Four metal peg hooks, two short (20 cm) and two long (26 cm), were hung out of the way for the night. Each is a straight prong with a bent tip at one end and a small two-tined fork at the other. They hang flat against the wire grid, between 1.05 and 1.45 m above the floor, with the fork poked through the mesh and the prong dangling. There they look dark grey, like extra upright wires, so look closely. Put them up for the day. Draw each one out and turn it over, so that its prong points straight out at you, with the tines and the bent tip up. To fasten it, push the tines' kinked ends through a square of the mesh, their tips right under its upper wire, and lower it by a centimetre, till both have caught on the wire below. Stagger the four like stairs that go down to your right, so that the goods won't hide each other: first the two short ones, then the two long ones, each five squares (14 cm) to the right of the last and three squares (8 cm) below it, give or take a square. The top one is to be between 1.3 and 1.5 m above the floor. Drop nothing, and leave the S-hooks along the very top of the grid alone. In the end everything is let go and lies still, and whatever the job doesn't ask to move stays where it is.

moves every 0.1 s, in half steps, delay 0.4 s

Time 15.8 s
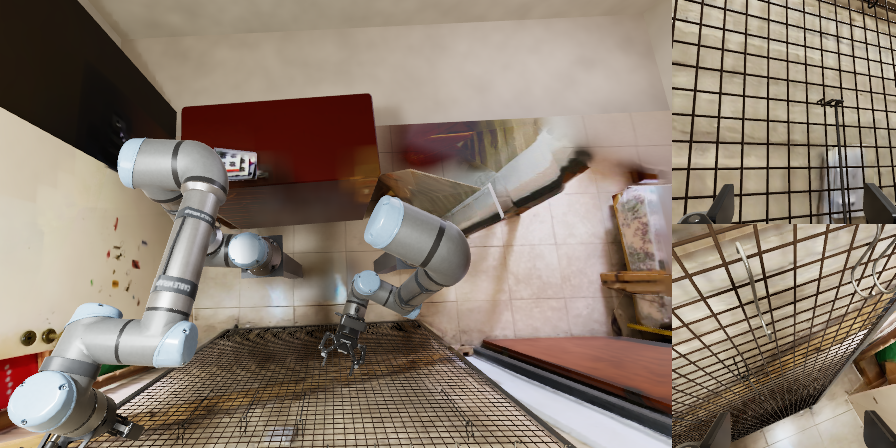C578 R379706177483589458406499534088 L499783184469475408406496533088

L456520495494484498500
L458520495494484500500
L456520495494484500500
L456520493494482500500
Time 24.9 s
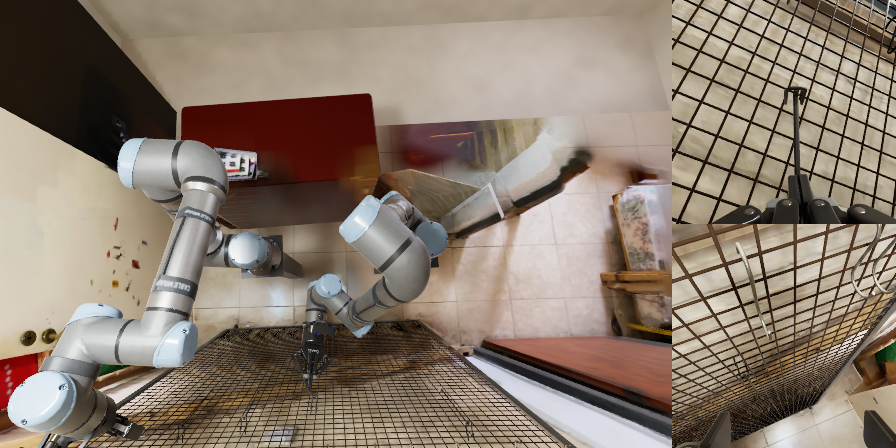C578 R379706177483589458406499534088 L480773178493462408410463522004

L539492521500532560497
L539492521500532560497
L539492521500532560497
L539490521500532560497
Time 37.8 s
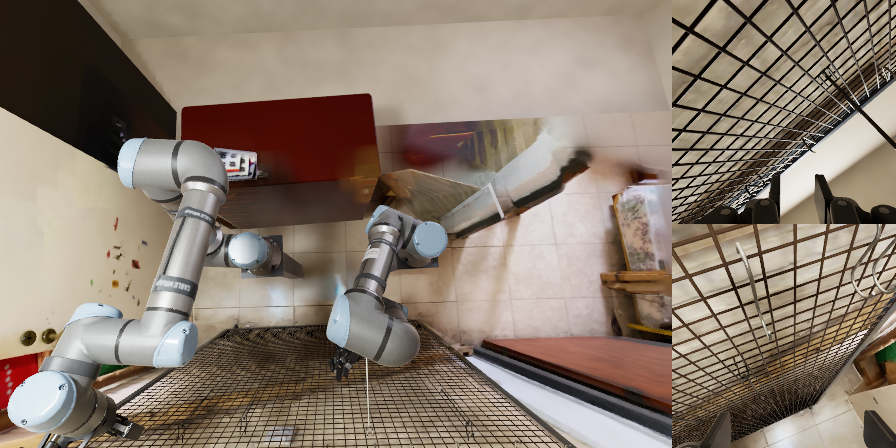C578 R379706177483589458406499534088 L504776184488421440568449553027

L452510497502462462500
L452508497502462462500
L454508497502462464500
L454508497502464466500
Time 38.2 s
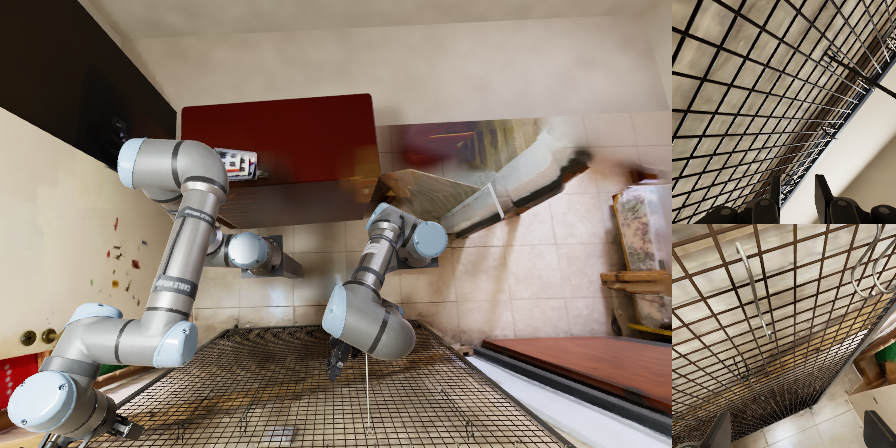C578 R379706177483589458406499534088 L498778184485424436549439562027

L456508497500464466500
L456508497500464468500
L456506497500464468500
L456506497500464468500
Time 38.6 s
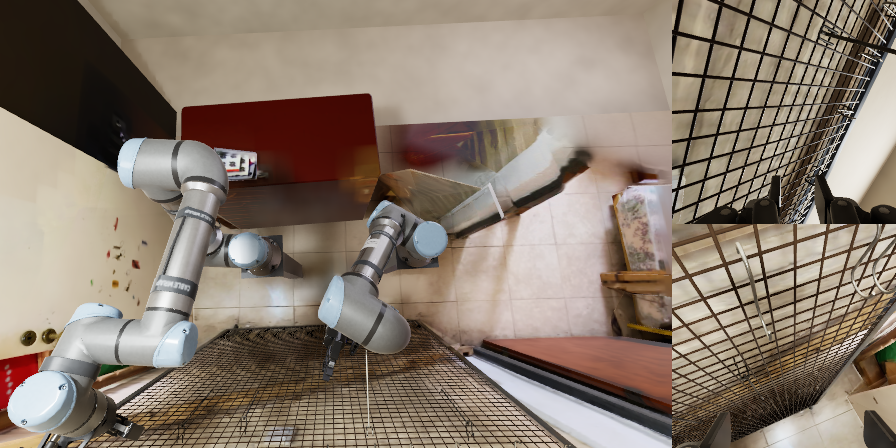C578 R379706177483589458406499534088 L493780183484428433529431567027

L456508497500464468500
L454508497500464468500
L454508497500464468500
L454508497500464468500
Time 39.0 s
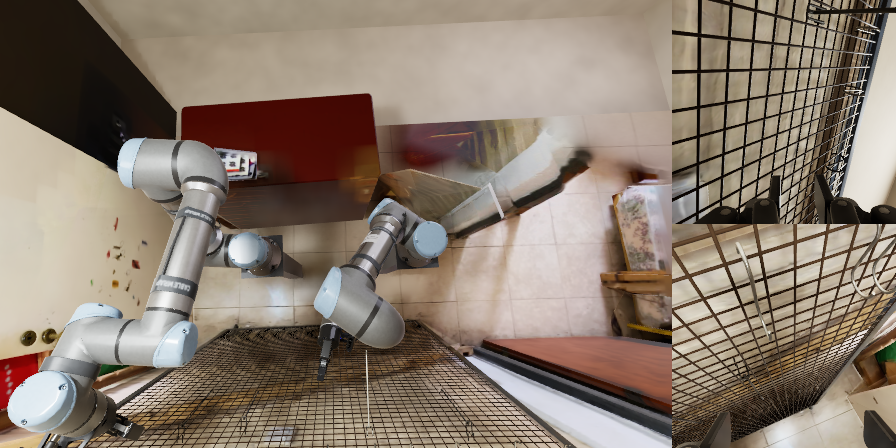C578 R379706177483589458406499534088 L488781183485430430509428569027

L454508497502464468500
L454508497502466468500
L454508497502466468500
L452508497500466468500
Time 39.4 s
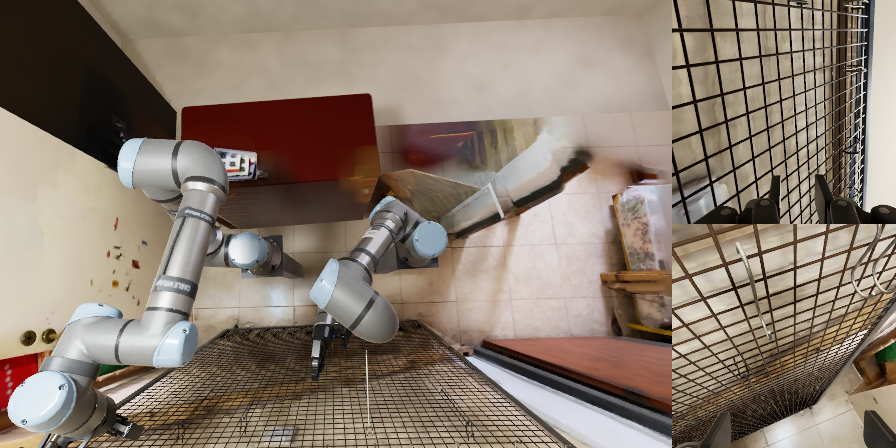C578 R379706177483589458406499534088 L482783183486433427488428569027

L452508497500466466500
L452508497500466466500
L450512497500466466500
L452512497500466468500
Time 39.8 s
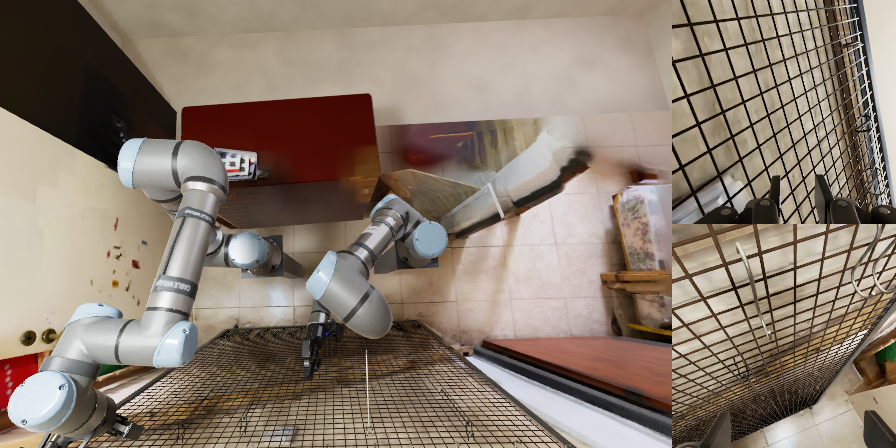C578 R379706177483589458406499534088 L477785182488435425469431565027

L452514497502468468500
L452514497502468468500
L454514497502470470500
L454514497502472470500
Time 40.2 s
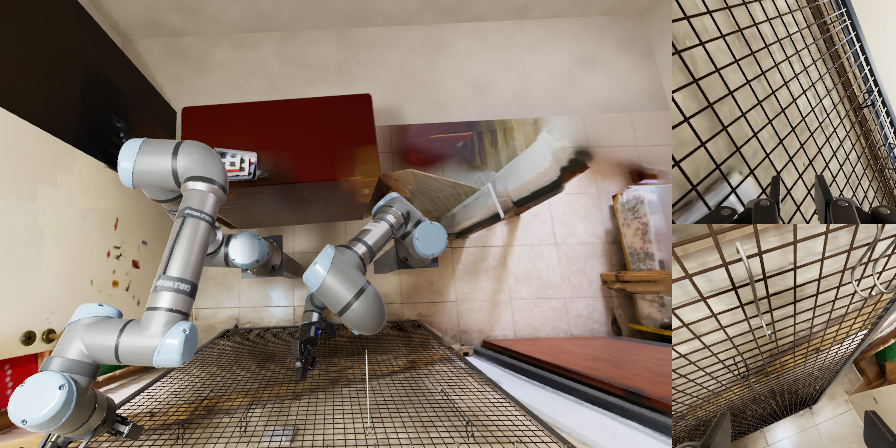C578 R379706177483589458406499534088 L472786182490437423451436559027

L454514497502472470500
L454514497502472470500
L452514497504472470500
L452514497504472470500
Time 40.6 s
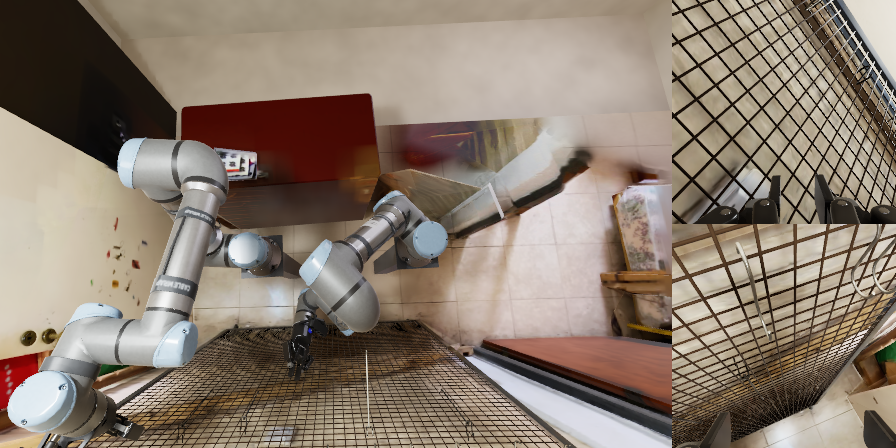C578 R379706177483589458406499534088 L466787181492439421435443551027

L454514497504474472500
L454514497504476472500
L454514497506476474500
L454516497506476474500
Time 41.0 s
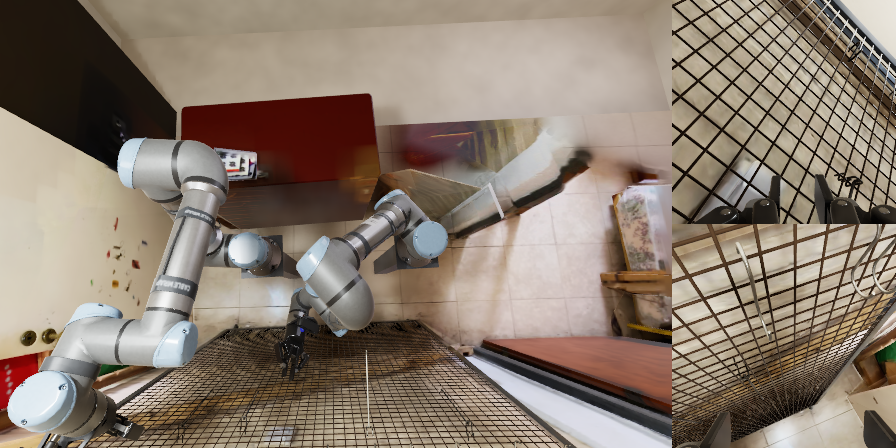C578 R379706177483589458406499534088 L461789181494440420423452542027

L454516497506476474500
L452516497506476474500
L452516499506478474500
L452516499506478474500
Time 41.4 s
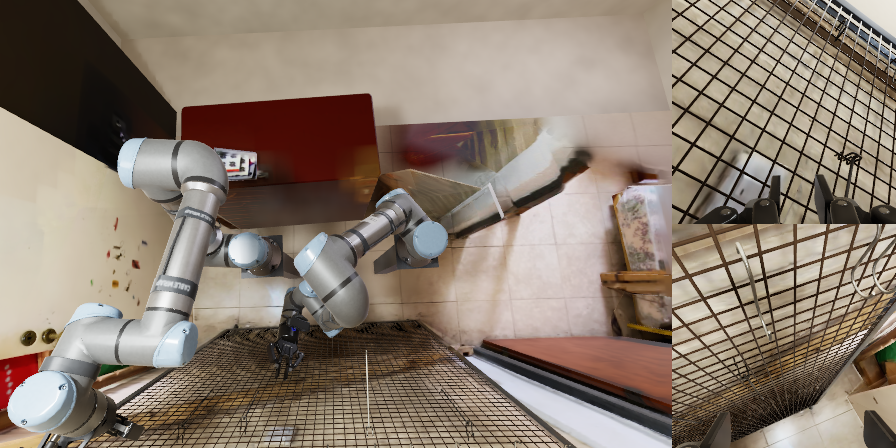C578 R379706177483589458406499534088 L455791180495443418414460533027

L452516499504478474500
L452516497504478474500
L454516497504480474500
L454514497502480474500
